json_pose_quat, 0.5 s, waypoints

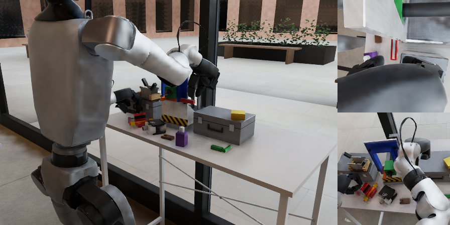R 392 -81 144, -21 23 -95, 98 12 -18, 32, tips -25 67 129, -26 107 126, -56 47 56. L 359 173 38, 38 -44 -81, 87 -14 48, 0, tips 8 76 120, 5 78 124, 44 34 51. Camera -389 -638 381, 72 62 -30, 65 -76 0
{"right": {"position": [0.392, -0.081, 0.144], "rotation": [0.155, -0.665, -0.731, -0.015], "gripper": 0.032, "thumb": [-0.025, 0.067, 0.129], "index": [-0.026, 0.107, 0.126], "middle": [-0.056, 0.047, 0.056]}, "left": {"position": [0.359, 0.173, 0.038], "rotation": [0.307, 0.754, 0.581, 0.016], "gripper": 0.000, "thumb": [0.008, 0.076, 0.120], "index": [0.005, 0.078, 0.124], "middle": [0.044, 0.034, 0.051]}}

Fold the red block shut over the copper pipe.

{"right": {"rotation": [0.156, -0.665, -0.730, -0.015], "gripper": 0.029, "index": [-0.027, 0.107, 0.126]}, "left": {"position": [0.355, 0.164, 0.031], "rotation": [0.302, 0.754, 0.583, 0.019]}}
